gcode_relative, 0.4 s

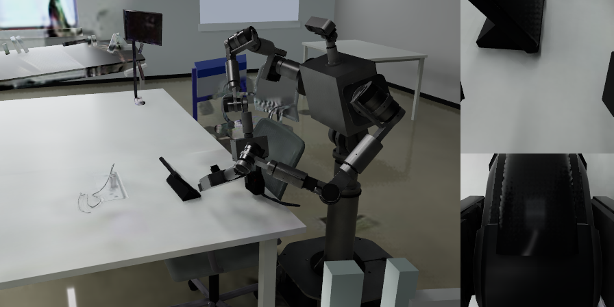R 299 10 76, -3 23 -97, -99 -13 0, 44. L 493 67 104, 10 -84 -53, -98 -17 8, 72. Camera 1007 1673 840, -32 -88 -34, -94 34 0

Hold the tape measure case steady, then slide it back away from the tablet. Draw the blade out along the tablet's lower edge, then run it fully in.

T1 G91 G1 X0.0 Y0.0 Z0.0 A0.0 B0.0 C0.0 S35.8
T2 G91 G1 X-25.9 Y19.8 Z-5.6 A4.9 B-2.9 C-5.6 S72.0
